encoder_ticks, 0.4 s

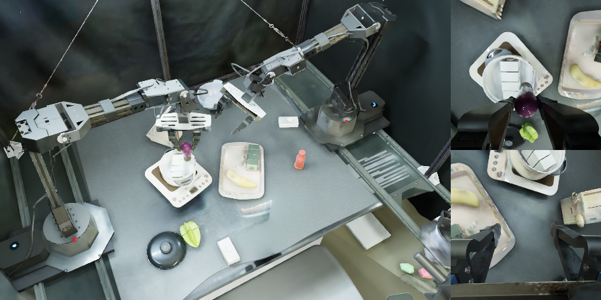R joints -11 -10 32 1 33 138, 73 -61 161, 10 54 -83, 84 41 36, 61. L joints 7 7 3 0 80 -58, 42 87 169, 1 0 -100, -45 -89 0, 27. Camera -617 302 1005, 55 -29 -78, -46 -89 0
1918,1938,2410,2059,2423,3615,61,2126,2131,2079,2052,2953,1391,27

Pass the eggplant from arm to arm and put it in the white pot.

2016,2077,2375,2043,2677,3470,62,2126,2131,2079,2052,2953,1391,0
